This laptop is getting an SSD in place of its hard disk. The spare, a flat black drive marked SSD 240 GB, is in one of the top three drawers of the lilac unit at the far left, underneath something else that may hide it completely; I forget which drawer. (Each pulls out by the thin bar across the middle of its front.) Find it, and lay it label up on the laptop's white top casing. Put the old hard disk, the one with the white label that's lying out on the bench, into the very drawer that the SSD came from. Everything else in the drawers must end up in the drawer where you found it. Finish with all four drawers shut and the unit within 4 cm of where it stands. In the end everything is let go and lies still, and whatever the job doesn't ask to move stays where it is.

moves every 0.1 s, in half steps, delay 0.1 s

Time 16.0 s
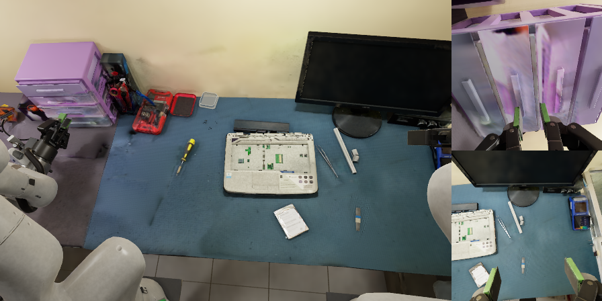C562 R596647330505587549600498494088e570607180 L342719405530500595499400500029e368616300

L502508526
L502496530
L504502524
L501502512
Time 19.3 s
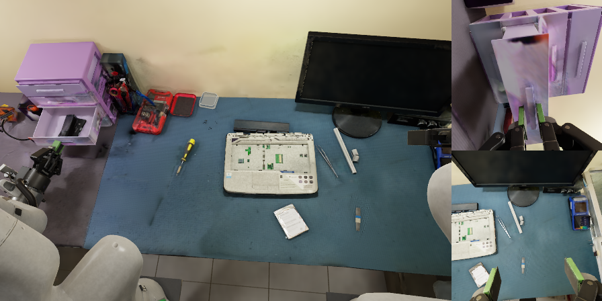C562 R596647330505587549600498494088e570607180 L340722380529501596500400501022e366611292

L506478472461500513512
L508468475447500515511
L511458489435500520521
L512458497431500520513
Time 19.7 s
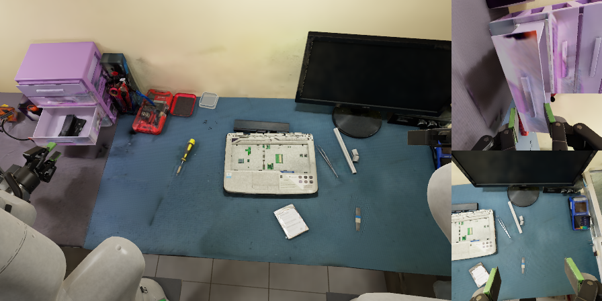C562 R596647330505587549600498494088e570607180 L340719375528533590510405531041e379598287

L508464499433498516511
L506464500437496514500
L508472501442488508500
L506476508446478503500
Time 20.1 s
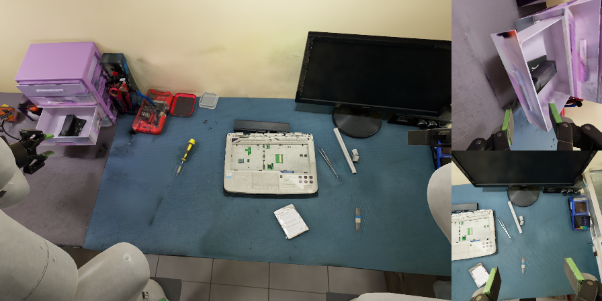C562 R596647330505587549600498494088e570607180 L340711374517577562518436575053e399585282

L507482514456466497517
L503488512464464494517
L505490512476472496514
L505492520482462493500
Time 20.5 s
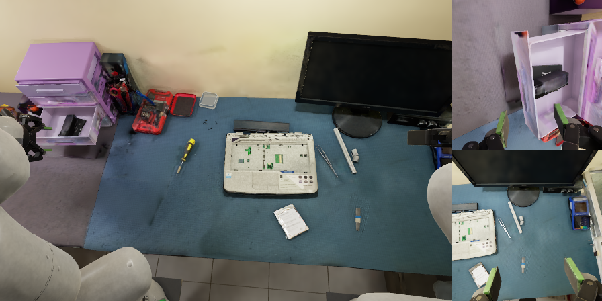C562 R596647330505587549600498494088e570607180 L341708377508590543498457590070e403584282

L504496524483444489500
L506502530481442489500
L505502522487462491500
L501502522489456491500
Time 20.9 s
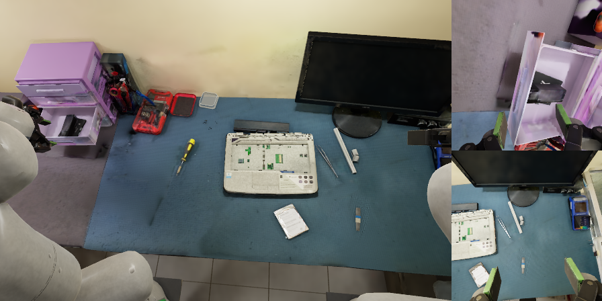C562 R596647330505587549600498494088e570607180 L341708381501593536465467588070e404585284

L504500526487440487500
L508502538481432487500
L507502540481430485500
L500502532481430483500
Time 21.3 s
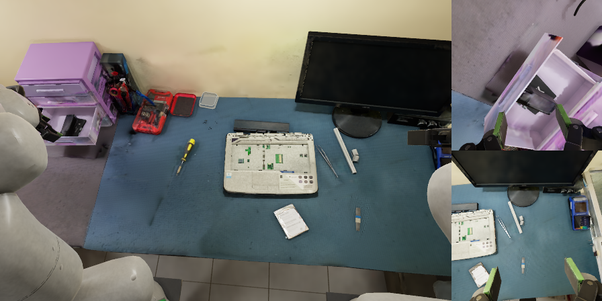C562 R596647330505587549600498494088e570607180 L341709387496596526429479568070e405587290

L502500534483432485500
L504500536483434485500
L506500530485442487500
L506500526485450489500
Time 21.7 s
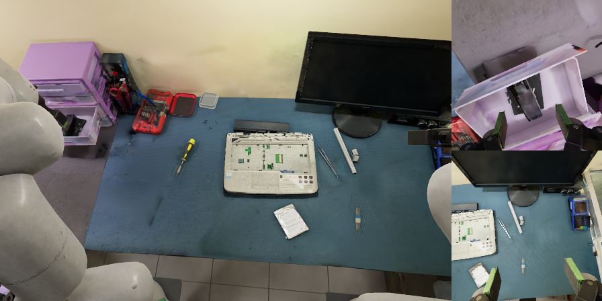C562 R596647330505587549600498494088e570607180 L341710393498599513404494526070e406592298

L505498518492466493500
L507498514494480494500
L504498506498492498500
L504498502
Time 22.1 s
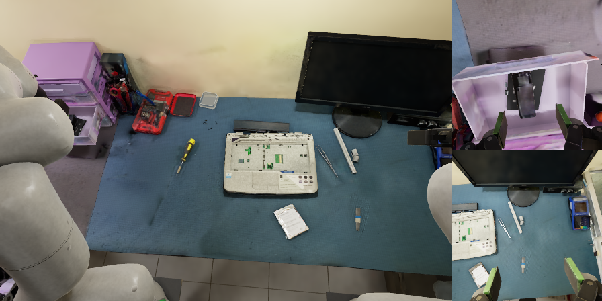C562 R596647330505587549600498494088e570607180 L341710396500600506400500504070e406595304

L506500502
L506500500
L504498502
L506498502
L504498500
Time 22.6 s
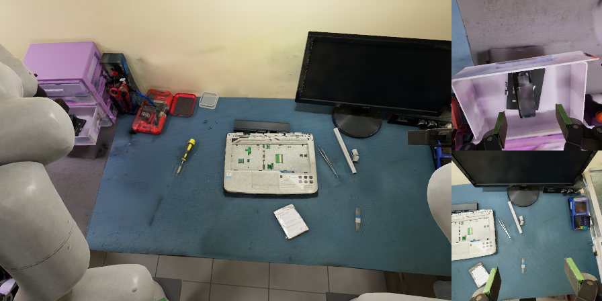C562 R596647330505587549600498494088e570607180 L342710396500600506400500504070e406595304

hold
hold
hold
hold
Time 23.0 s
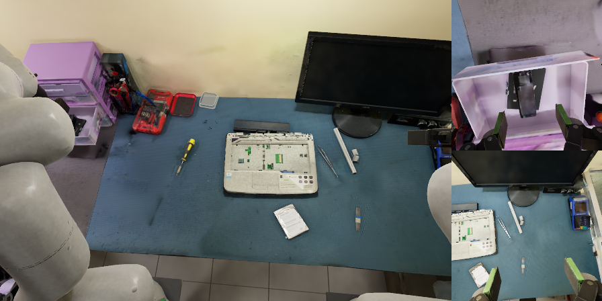C562 R596647330505587549600498494088e570607180 L342710396500600506400500504070e406595304

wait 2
L504518504500500500490
L506538508500500500490
L507554510502502500488
L503554508
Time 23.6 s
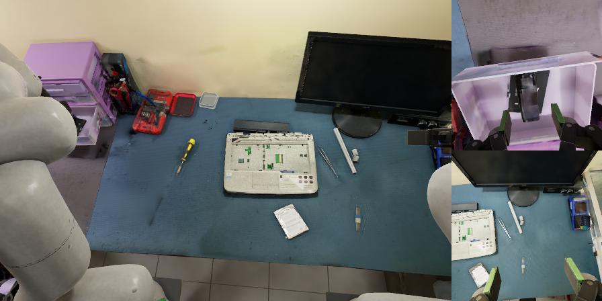C562 R596647330505587549600498494088e570607180 L343716397500600506400500505059e406597306

L500540502
L498532502
L498522504
L498516502
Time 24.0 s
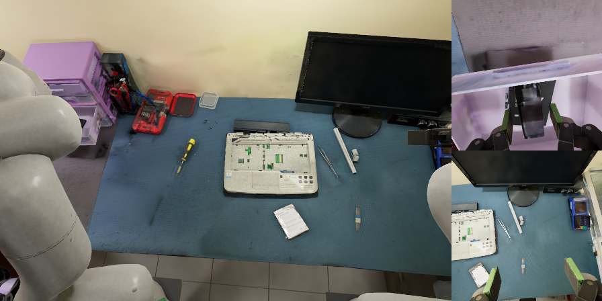C562 R596647330505587549600498494088e570607180 L343722397500600507400500505055e406599309

L498506502500500498460
L500502502500500498460
L500502502500500500460
L500502504500500500460
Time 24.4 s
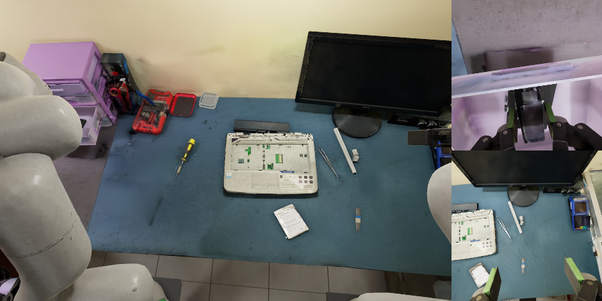C562 R596647330505587549600498494088e570607180 L343723397501600507400500505037e406600309

L498502502500500500467
L498502502500500500467
L498502502500500500467
hold
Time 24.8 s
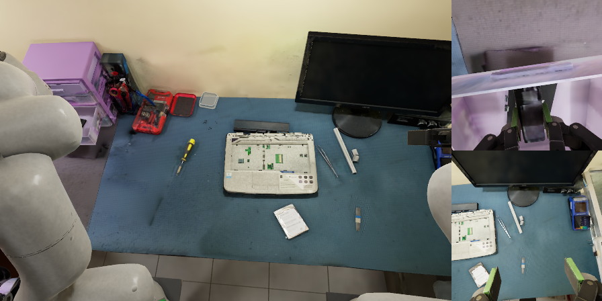C562 R596647330505587549600498494088e570607180 L343723397500600507400500505033e406600310

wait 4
L498486500
L498470502
L500430502
L506400500498498500490
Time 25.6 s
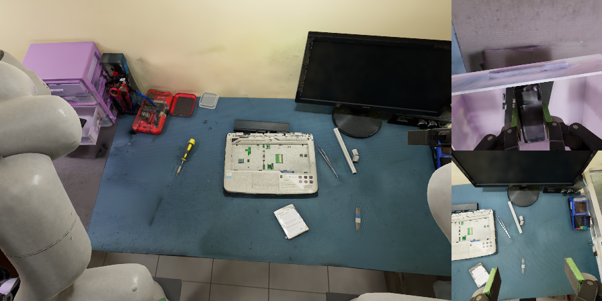C562 R596647330505587549600498494088e570607180 L342719398500600507400500505033e406598307

L505384490
L503388482
L499382486
L497370492
